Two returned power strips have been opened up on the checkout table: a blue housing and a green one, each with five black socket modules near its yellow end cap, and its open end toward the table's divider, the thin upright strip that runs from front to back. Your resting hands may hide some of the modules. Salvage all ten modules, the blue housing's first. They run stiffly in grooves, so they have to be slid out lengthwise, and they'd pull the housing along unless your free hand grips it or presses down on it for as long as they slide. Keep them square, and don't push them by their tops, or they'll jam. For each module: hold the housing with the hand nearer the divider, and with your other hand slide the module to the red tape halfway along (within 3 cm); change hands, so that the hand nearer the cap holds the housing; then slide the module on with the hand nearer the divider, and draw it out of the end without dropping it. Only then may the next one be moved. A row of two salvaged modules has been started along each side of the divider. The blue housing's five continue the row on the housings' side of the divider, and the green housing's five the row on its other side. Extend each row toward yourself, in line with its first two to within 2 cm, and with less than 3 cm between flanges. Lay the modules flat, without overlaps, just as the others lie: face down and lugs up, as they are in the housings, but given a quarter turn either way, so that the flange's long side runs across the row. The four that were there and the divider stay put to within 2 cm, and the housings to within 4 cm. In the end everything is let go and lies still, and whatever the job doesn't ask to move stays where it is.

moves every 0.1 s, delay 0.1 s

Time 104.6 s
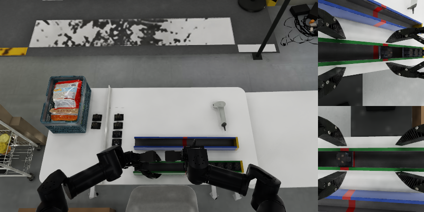C563 R531824325500600500500500600070e588734278 L495828324561579501501500400071e401730274

R534499499500500500519 L533484503
R532499501500500500509 L531485503
R532500500 L531489503
R534500500 L533492503
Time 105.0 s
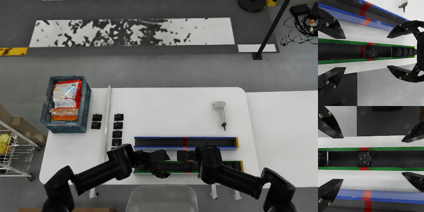C563 R545824325500600499500501600095e598730274 L507823324561579501501500400071e406731277

R527500500 L525494502
R524502500 L522497503
R523504500 L523499504
R521504500 L520497502
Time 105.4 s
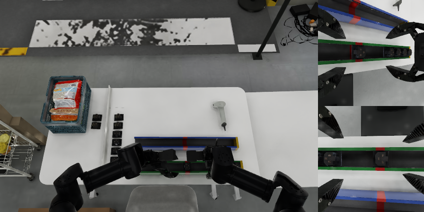C563 R555825325500600499500501600095e604727270 L517822324561579501501501400071e413733280

R516506500 L515498503
R515507500 L514500503
R517507500 L516498502
R509504500 L507499502
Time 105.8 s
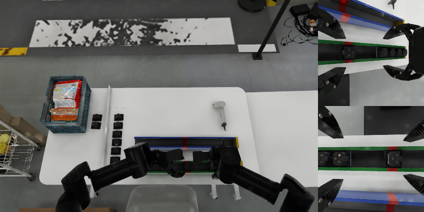C563 R562827325500600499500501600095e607726267 L525822324562579501501501400071e418735281

R507504500 L506499502e507504499
R507505500 L507499502e508504499
R509505500 L510498500
R508504500 L507498501
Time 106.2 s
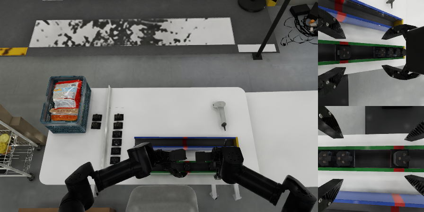C563 R565829325500600499500501600095e608725266 L527822325561579501500501400071e421736281

R505502500 L504498502
R506503500 L505499502
R506504500 L506499502
R507503500 L506498502
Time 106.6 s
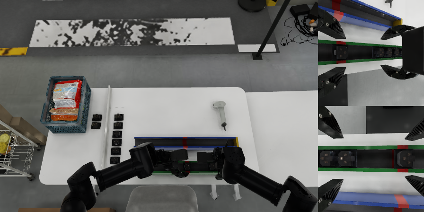C563 R567830325500600499500501600095e608725266 L529822325561579501500501400071e423736282

R504501500 L503498502
L501499502
L500499502
L501498502
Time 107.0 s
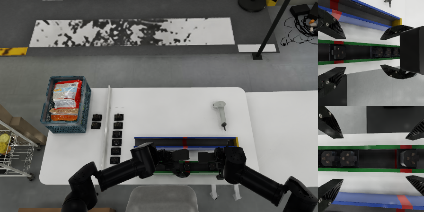C563 R568831325500600499500501600095e609725265 L531822325561579501501500400071e424736282

L501498502
L501498502
L500498502
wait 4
R500501500500500500460 L501500500500500500460
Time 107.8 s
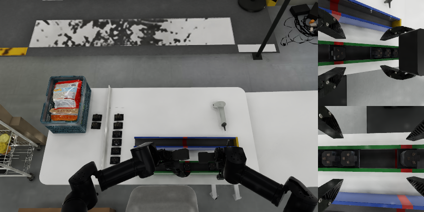C563 R568831325500600499500501600095e609725265 L531822325561579501501501400071e424736282

R500501500500500500460 L501500500499500500460
R500500500500500500460 L501500500499500500460
R499500500500500500460 L500501500500500500460
R499500500500500500460 L500501499500500500464
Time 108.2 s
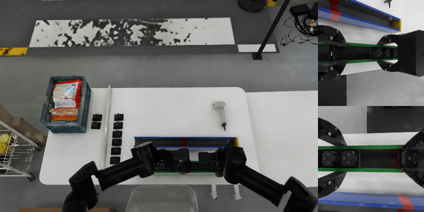C563 R568831325501600499500501600062e609725265 L531821325562579500501500400034e424736282

R499500500500500500460 L500501499500500500469
R499500500500500500460 L489501499500500500469
L478501499500500500469
L468501500
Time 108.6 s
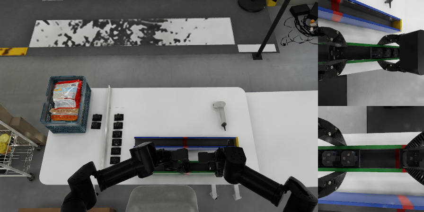C563 R568831325500600499500501600062e609725265 L528821325562579501501500400032e422736282

L464501499
L471502499
L471502499
L467501498
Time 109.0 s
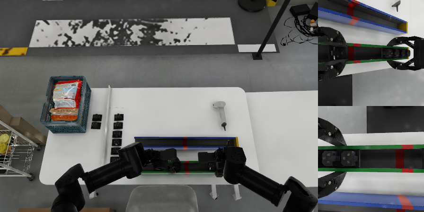C563 R568831325500600499500501600062e609725265 L516822325562579501501501400032e412734279

L469502500
L471501499
L467501498
L469502500
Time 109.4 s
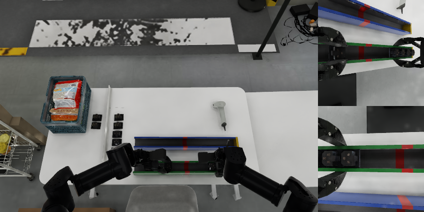C563 R568831325500600499500501600062e609725265 L504821325562579501500500400032e404731276

L470501499
L466501498
L469502500
L470501500
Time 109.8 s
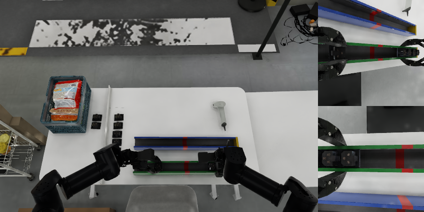C563 R568831325500600499500501600062e609725265 L491821325562579501501500400032e396728272

L466501499e485496486
L469502500e487497487
L470502500
L466501499
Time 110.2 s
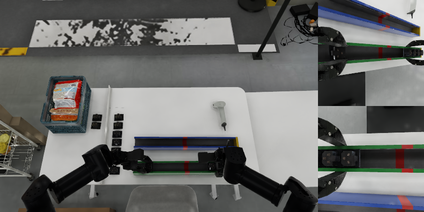C563 R568831325501600499500501600062e609725265 L480821325562579501500500400032e391726268

L467502501
L469502500
L466501499
L468502500
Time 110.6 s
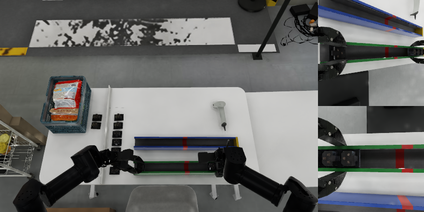C563 R568831325501600499500501600062e609725265 L468821325562578500500501400032e386722264

L469502500
L466501499
L467502500
L470499507500494501490
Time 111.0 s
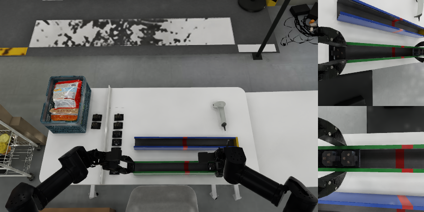C563 R568831325501600499500501600062e609725265 L455821325562579501500500400032e383719262

L471494513500491500490
L477495511500493500490
L480494514500490500490
L477492520500484500490
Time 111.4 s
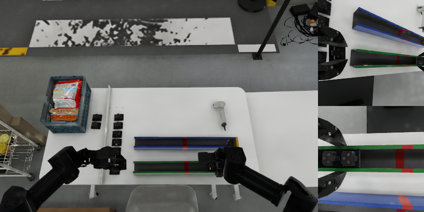C563 R568831325501600499500501600062e609725265 L445820329561579507511500401032e380717259

L481494514500489501490
L483496513500489500490
L479495519500484499490e497499491
L480497514500489501490
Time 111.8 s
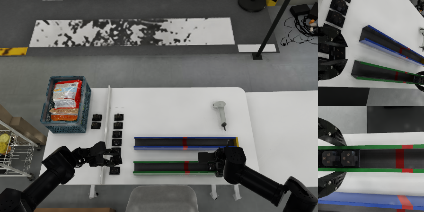C563 R568831325501600499500501600062e609725265 L437817336559579519531500405032e378715257

L482498514500489500490
L477499520500484500490
L480501514500489501490
L481500514500489500490
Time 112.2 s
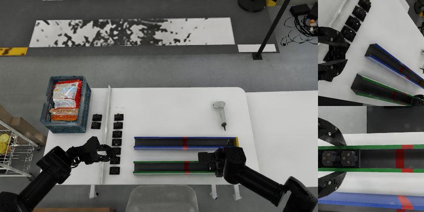C563 R568831325501600499500501600062e609725265 L429817343554579530548501412032e377715255

L476500519500484500490
L481500514500489500490
L481500514500489500490
L475500520500484500490
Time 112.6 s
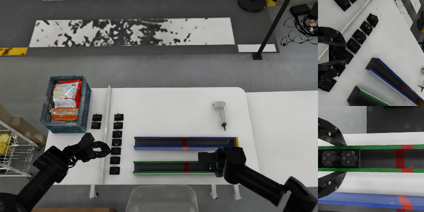C563 R568831325501600499500501600062e609725265 L421817350548579539562501422032e377714255

L483500514500489500490
L483500514500489500490
L477501520499484500490
L482500514500489500490
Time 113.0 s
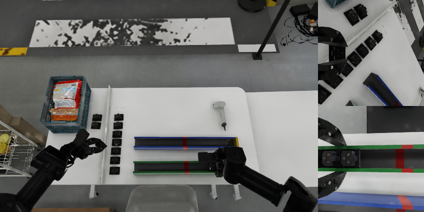C563 R568831325501600499500501600062e609725265 L413817357539579547577501436032e377715255

L483498516501489500490
L476500521500484500490
L483500515500489500490
L486503517500489499490
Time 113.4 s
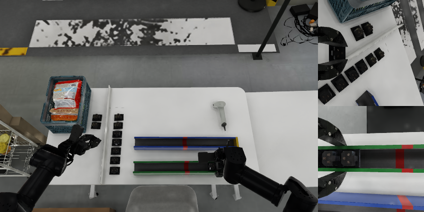C563 R568831325501600499500501600062e609725265 L405817363529579554587501451032e379717257

L481510522500484499490
L486518522500481500490
L493521517500482500490
L501516509500489499490e516518504
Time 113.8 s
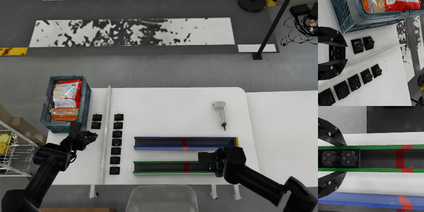C563 R568831325501600499500501600062e609725265 L399822372516579559596501472032e384722261

L499514505500489500490e514516502
L497514507500487500490
L502515505500489499490
L500508503500494499490
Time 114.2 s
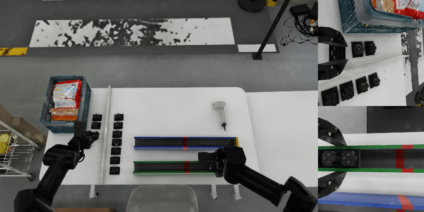C563 R568831325501600499500501600062e609725265 L399828375506579561599501489032e390728263

L499506502500495499490
L498506504500494500490
L501507504500494500490
L501506504500495500490
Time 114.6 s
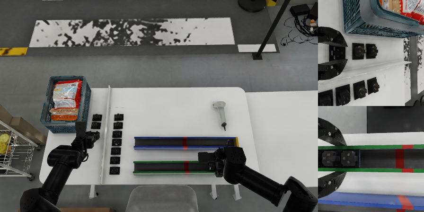C563 R568831325501600499500501600062e609725265 L398831376501579561600501497032e394731264

L500505505500497499490
L500505505
L498503504
L500501502
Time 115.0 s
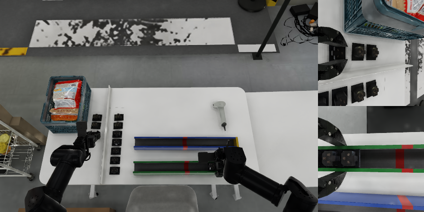C563 R568831325501600499500501600062e609725265 L398834377499579561600500501032e396732266

hold
hold
hold
R500500500500500500514 L501500501501500500540
R500499500500500500511 L501500501501500500540
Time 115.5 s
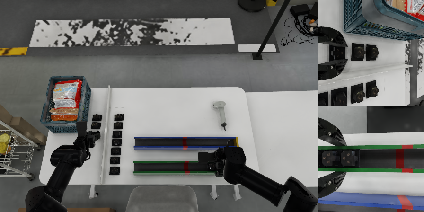C563 R568831325501600499500501600062e609725265 L398834378499579561600500501033e396732266

R498494500500500500509 L500491495500500500540
R494488500 L500481492500500500540
R488486500 L504473488500503500529
R486487500 L512471485500507500519
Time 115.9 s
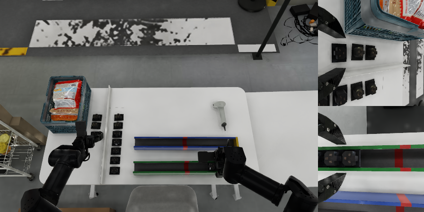C563 R567828325501600499501501600072e609724266 L399829375499579561600500501079e392730263

R485490499 L514472485500508500509
R487493499 L522484485501509500500
R489496499 L530494484501511500500
R491497499 L535500481500512500500
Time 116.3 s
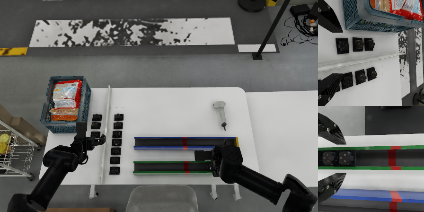C563 R563825325501600500501500600072e608724267 L406820369507579561599500489094e385726257

R493498499 L521500488500507500500
R496499499 L521501489500507500500
R497500498 L527500486500510500500
R498500498 L535501483500512500500
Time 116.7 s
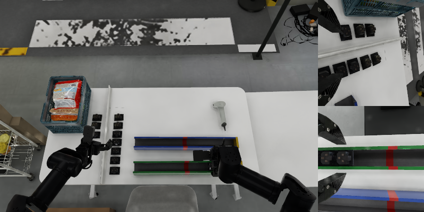C563 R562824326501600500501500600072e608725267 L417820364514579560597501476094e384725255

R498500499 L521501489500507500500
R498500499 L521501488499507500500
R498500499 L526500486500510500500
L534500484500511499500e501504496
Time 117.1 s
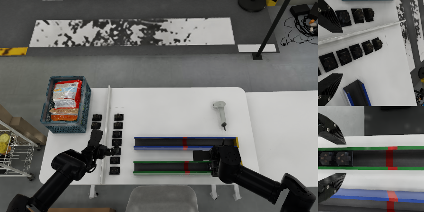C563 R561824325501600499500501600072e608725267 L427820359522579557593501464094e383725254

L521500489500507500500e502504496
L523500489500507499500
L528499487500510500500
L535500483500511500500
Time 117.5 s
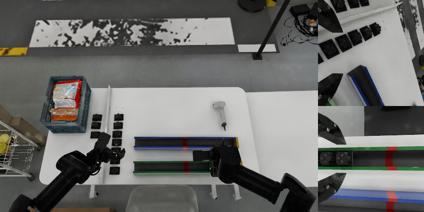C563 R561824325501600499500501600072e608725267 L437820354529579554588501452094e383726253

L523499490500507499500
L523500489500508499500
L528499487500510500500
L536499483500511500500
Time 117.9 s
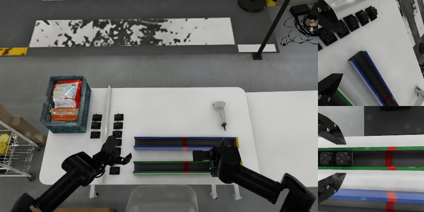C563 R561824325501600499500501600072e607725267 L448821349536579550581501441094e384726254

L523499490500507500500
L523500489500508499500
L528499487500511500500
L535499484500512499500
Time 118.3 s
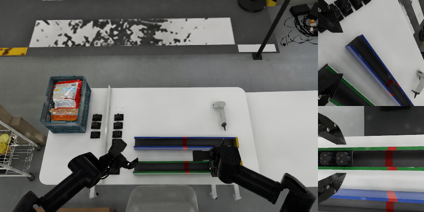C563 R561824325501600499500501600072e607725267 L458821343542579545572501431094e385727255

L534499485500512499500
L533500484500514500500
L528499488500511500500
L527501488500512500500
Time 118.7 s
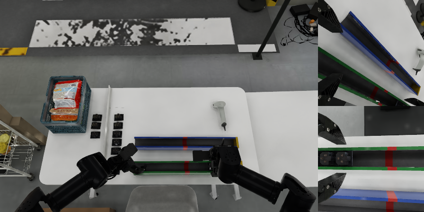C563 R561824325501600499500501600072e607725267 L472821337549579536559500419094e388729258

L530504485500516500500
L521503490500510499500e508506504
L518505491500510499500e508506504
L519508489500513500500
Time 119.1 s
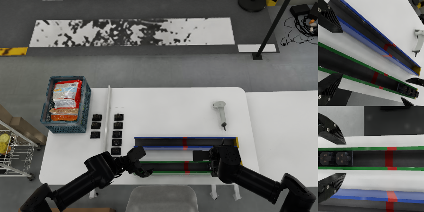C563 R561824325501600499500501600072e607725267 L481822332555579527543500410094e391730261

L516506492500510500500
L512505494500510500500
L511506494500511500500
L512506494500510500500
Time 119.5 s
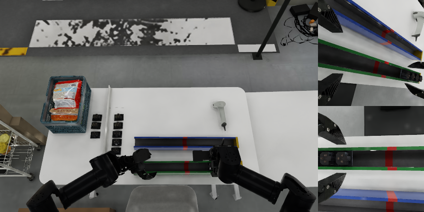C563 R561824325501600499500501600072e607725267 L488825328559579517528500404094e394732264

L506504497500506500500
L505503498500506500500
L505503497500508500500
L507502497500509499500
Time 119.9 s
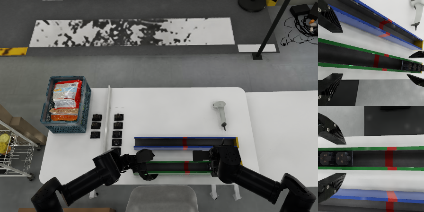C563 R561824325501600499500501600072e607725267 L490826327560579510517500401094e397732267

L505503498500508500500
L505503498500508500500
L507503497500509500500
L504503498501506500500
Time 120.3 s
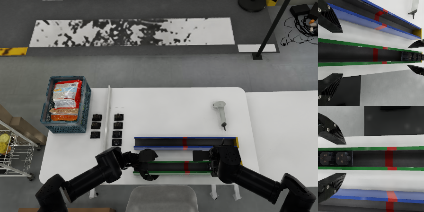C563 R561824325501600499500501600072e607725267 L493828325561579503505500400094e400732270

hold
hold
hold
hold
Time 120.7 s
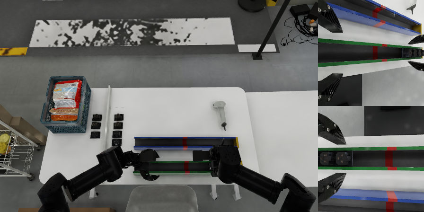C563 R561824325501600499500501600072e607725267 L494828325561579501501500400094e401732271

R499500500500500500460 L498500500500500500460
R498500499500500500460 L497500501500500500460
R499500499500500500460 L497500500500500500460
R500500500500500500460 L498500500500500500460
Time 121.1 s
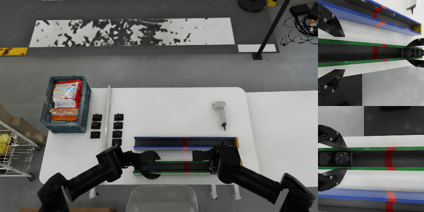C563 R561824325500600499500501600042e607725268 L493828325561579501501500400071e400732271

R500500500500500500465 L499499500500500500460
R500501500500500500469 L499499500500500500460
R492500500500500500469 L500499500500500500460
R483500500500500500469
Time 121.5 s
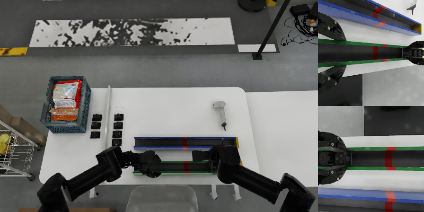C563 R560824325501600500500500600032e607725268 L493828325561579501501500400062e400732271

R471500499
R465500499
R475500499
R476500500
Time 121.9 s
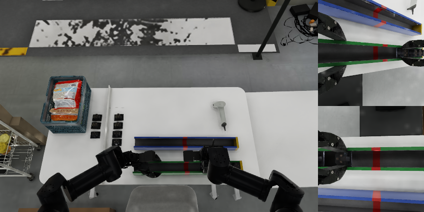C563 R549824325500600499500501600032e601729272 L493828325561579501501500400062e400732271

R474500501
R475500500
R482501500
R483501500
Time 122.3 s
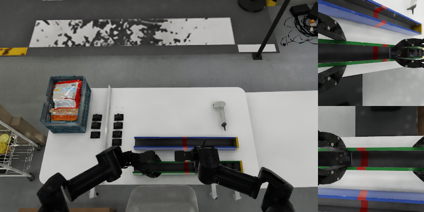C563 R540824325500600500500500600032e595732275 L493828325561579501501500400062e400732271

R481501499
R490501500
R493501500
R493501500
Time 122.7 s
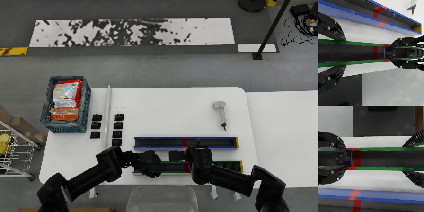C563 R534824325500600500500500600032e590734277 L493828325561579501501500400062e400732271

R491501500
R493501500
R495500500
R495500500
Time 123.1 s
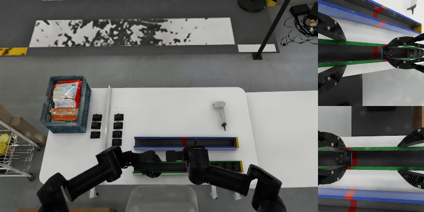C563 R530824325500600500500500600032e588734278 L493828325561579501501500400062e400732271

R494501500
R495501500e495505497
R498501499e497505496
R500502499
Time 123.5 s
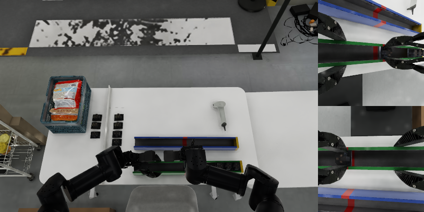C563 R528824325500600500500500600032e586735279 L493828325561579501501500400062e400732271

hold
hold
hold
R501500499500500500540 L500500500500500500514
R500500499500500500540 L500500500500500500510
